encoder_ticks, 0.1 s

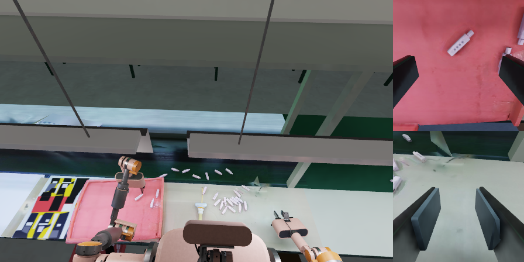R joints 68 -66 -81 -125 27 46 0, 371 -396 95, 83 10 -55, 12 -99 1, 33. L joints -115 -84 102 -110 -14 133 -19, 454 422 117, 0 0 -100, 2 -100 0, 78. Camera -122 42 1242, 69 3 -72, 5 -100 1
2820,1302,1129,630,2353,2573,2044,33,739,1091,3213,800,1892,3558,1827,78

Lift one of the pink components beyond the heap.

2973,1346,1090,619,2436,2841,2011,32,739,1091,3213,800,1892,3558,1827,78
